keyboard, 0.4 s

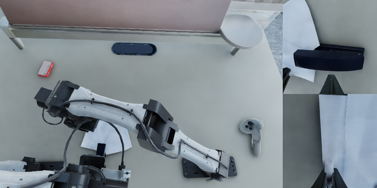R -140 672 147, 8 99 -11, 96 -11 -25, 8. L -84 605 9, 6 96 28, -7 28 -96, 0. Camera 703, 8 92 39, 100 -8 0

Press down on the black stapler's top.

R> d1 r1 s1 x8
